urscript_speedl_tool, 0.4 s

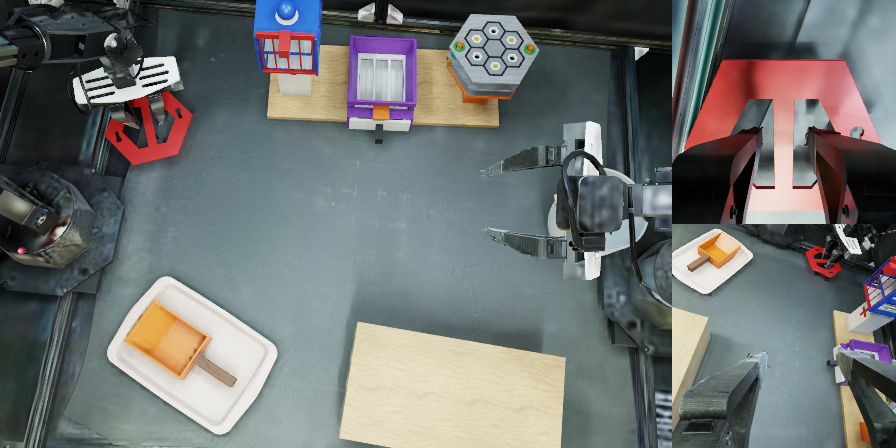R 177 613 216, -81 55 17, -2 -33 94, 52. L -292 886 449, 0 100 0, 96 0 27, 30. Camera 916, 1 96 30, 100 -1 0

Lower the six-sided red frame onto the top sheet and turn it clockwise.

speedl(in_tool([0.000, 0.001, 0.000, 0.00, 0.00, 0.00]), a=5) # right
rq_move(51) # right
speedl(in_tool([-0.002, -0.003, 0.001, 0.00, 0.00, 0.00]), a=5) # left
rq_move(138) # left
